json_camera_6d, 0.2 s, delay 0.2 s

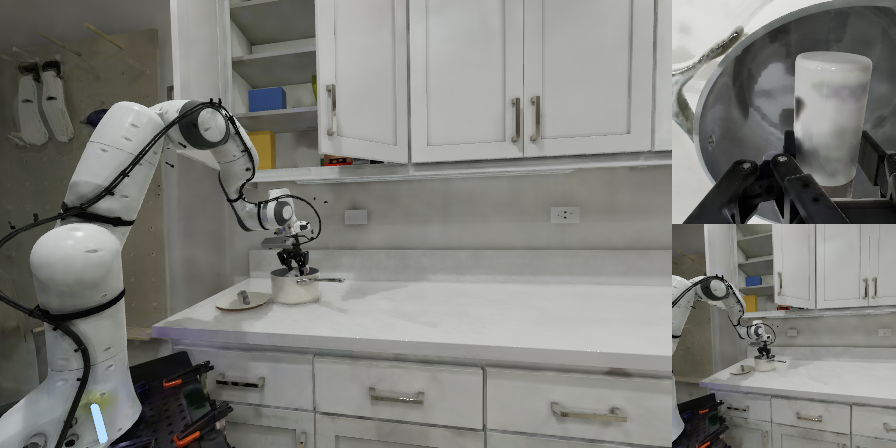R -160 198 1092, 16 95 25, -89 3 45, 45. Camera 342, -2 -100 -4
{"arm": {"position": [-0.160, 0.198, 1.092], "rotation": [-0.423, 0.296, -0.857, -0.893, 0.026, 0.449], "gripper": 0.045}}

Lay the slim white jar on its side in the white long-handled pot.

{"arm": {"position": [-0.164, 0.245, 1.104], "rotation": [-0.446, 0.083, -0.891, -0.894, 0.004, 0.447], "gripper": 0.005}}
